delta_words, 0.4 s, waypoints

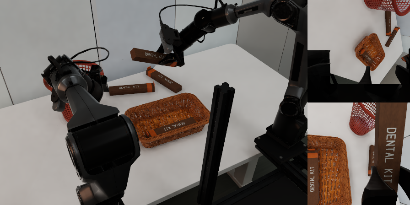R 23 584 960, -67 71 19, -24 -45 86, 35. L -142 549 681, 22 78 58, 10 -61 79, 51. Camera 829, 0 63 77, 100 0 0

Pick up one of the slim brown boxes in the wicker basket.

R left 4 away 8 tipaway 22 ccw 1 tipleft 3 close 4 L right 10 away 50 tipnear 5 ccw 10 tipright 18 close 1
